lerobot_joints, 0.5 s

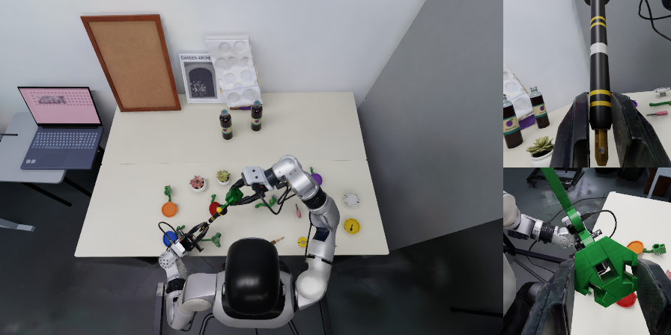R joints -98 -36 31 12 49 55 77, 241 64 337, -34 84 -42, 93 37 -2, 40. L joints 15 26 11 2 -51 -44 -75, 193 176 155, 55 -71 44, -68 -68 -25, 15. Camera -9 14 1030, 44 1 -90, 3 -100 1
{"right_j1.pos": -98.4, "right_j2.pos": -36.1, "right_j3.pos": 30.9, "right_j4.pos": 11.9, "right_j5.pos": 49.2, "right_j6.pos": 54.8, "right_j7.pos": 77.0, "right_grip.pos": 49, "left_j1.pos": 14.6, "left_j2.pos": 25.9, "left_j3.pos": 10.6, "left_j4.pos": 1.6, "left_j5.pos": -50.7, "left_j6.pos": -43.7, "left_j7.pos": -75.0, "left_grip.pos": 18}

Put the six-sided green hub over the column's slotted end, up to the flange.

{"right_j1.pos": -97.0, "right_j2.pos": -36.2, "right_j3.pos": 31.5, "right_j4.pos": 9.9, "right_j5.pos": 49.9, "right_j6.pos": 54.3, "right_j7.pos": 74.6, "right_grip.pos": 0, "left_j1.pos": 14.6, "left_j2.pos": 25.9, "left_j3.pos": 10.6, "left_j4.pos": 1.6, "left_j5.pos": -50.7, "left_j6.pos": -43.7, "left_j7.pos": -75.0, "left_grip.pos": 0}
